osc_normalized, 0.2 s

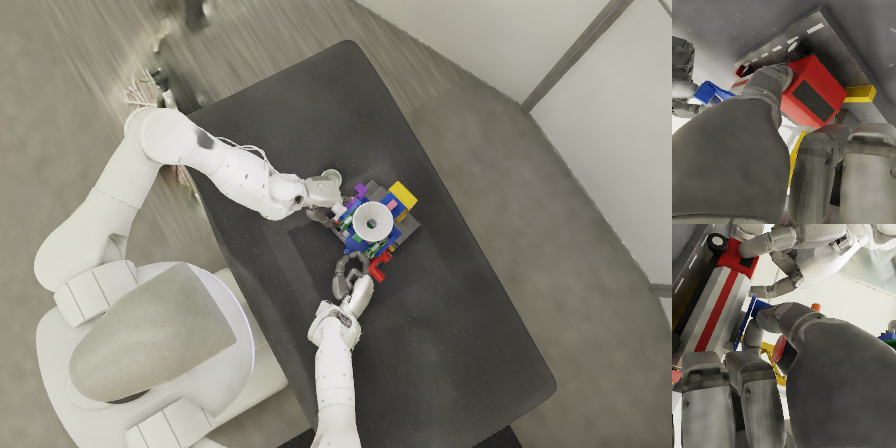R 469 1 86, 19 95 -26, -90 27 33, 0, tips -41 -94 187, -39 -97 187, -23 -77 97, -4 -81 91, 15 -88 82. L 505 103 48, 11 -45 -89, 97 24 0, 48, tips -48 70 199, -47 129 199, -21 75 100, -1 76 94, 18 83 84. Camera 385 -87 1322, 8 14 -99, 87 -50 0

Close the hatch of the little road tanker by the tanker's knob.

[0.018, 0.028, -0.001, 0.000, 0.000, 0.000, 1.00, 0.000, 0.000, 0.000, 0.000, 0.000, 0.000, 0.000, 0.000, 0.000, 0.000, 0.000, 0.000, 0.000, 0.000, 0.000, 0.000, 0.000, 0.000, 0.000, 0.000, 0.000, 0.18, 0.000, 0.000, 0.000, 0.000, 0.000, 0.000, 0.000, 0.000, 0.000, 0.000, 0.000, 0.000, 0.000, 0.000, 0.000]
